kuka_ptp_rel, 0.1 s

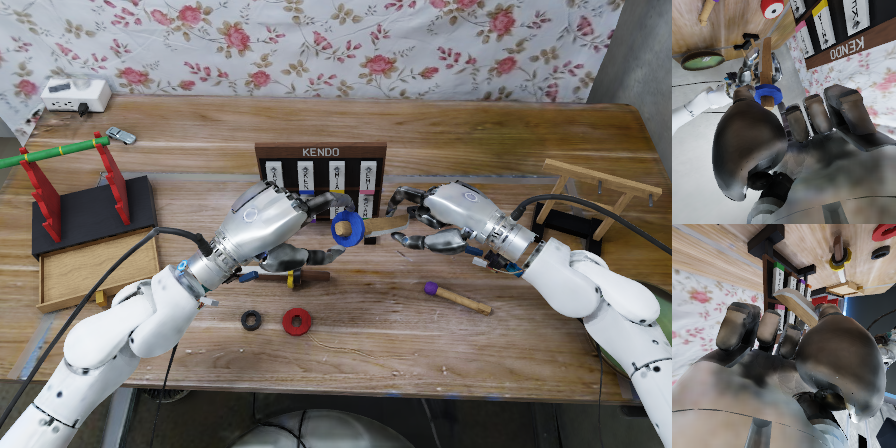R joints -52 -48 -13 -87 -25 45 0, 514 -126 185, 4 89 -45, -85 -20 -48, 24, tips 31 -142 244, 31 -176 244, 29 -143 144, 51 -138 138, 63 -148 117. L joints 61 36 18 -116 52 -25 8, 450 -37 266, 33 -75 -57, 66 -24 71, 49, tips -49 141 231, -47 203 231, -14 157 133, 6 160 130, 24 168 117. Camera 32 -28 877, 57 0 -82, -1 -100 0

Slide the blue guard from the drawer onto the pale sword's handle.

R: GRIP(5.2)
L: PTP_REL {A1 -0.22, A2 -0.22, A3 0.30, A4 0.36, A5 0.29, A6 0.00, A7 0.16}
L: GRIP(32.3)
